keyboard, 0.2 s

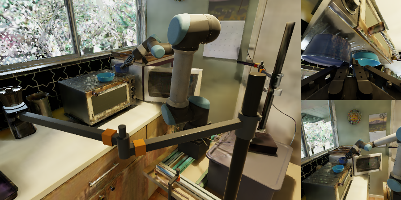R -188 309 1216, -78 62 -8, 19 11 -98, 7. Camera 642, 0 42 91, 100 0 0

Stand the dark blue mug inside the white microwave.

> d2 r9 x7
